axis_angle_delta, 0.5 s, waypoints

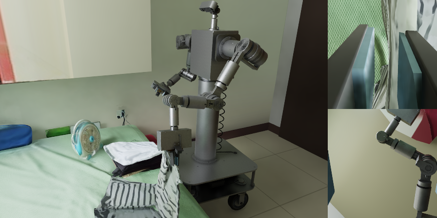R 290 -199 433, 38 92 5, -76 34 -55, 55. L 480 538 319, 8 28 -96, 99 5 10, 10. Camera 855 1408 923, -33 -88 -34, -94 35 0

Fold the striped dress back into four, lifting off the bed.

right position: 0.0 0.0 0.0
left position: 0.3 0.0 0.1; rotation: 0.15 0.99 0.01 0.7; gripper: 0.0
